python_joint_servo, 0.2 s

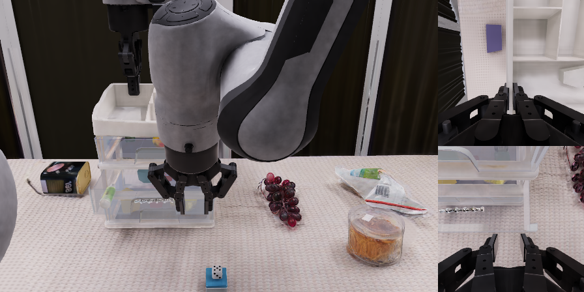R joints 3 7 32 -148 -57 162 43, 388 40 100, 34 0 -94, -2 -100 0, 31. L joints -4 17 -4 -104 1 120 37, 624 163 235, -1 0 -100, -100 2 1, 5. Camera -180 22 445, 92 -4 -40, -4 -100 0
right.servo_j([0.058, 0.116, 0.552, -2.576, -0.992, 2.829, 0.758])
right.gripper.move(0.031)
left.servo_j([-0.075, 0.299, -0.065, -1.807, 0.022, 2.098, 0.654])
left.gripper.move(0.005)

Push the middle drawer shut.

right.servo_j([0.092, 0.181, 0.485, -2.500, -1.262, 2.810, 0.969])
left.gripper.move(0.000)
